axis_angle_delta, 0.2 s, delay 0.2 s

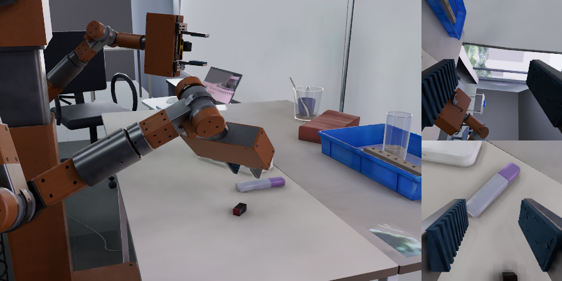R 462 -347 70, 53 48 -70, 67 -75 0, 43. L 445 -75 292, 71 -71 -6, 9 0 100, 61. Camera 144 -1127 401, 28 91 -30, 96 -29 0

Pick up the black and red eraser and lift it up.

right position: -1.2 -2.7 -1.1; rotation: -0.98 0.16 0.12 0.6; gripper: 4.2
left position: 0.0 -0.1 -0.2; rotation: 0.74 0.33 -0.58 0.3; gripper: 6.1
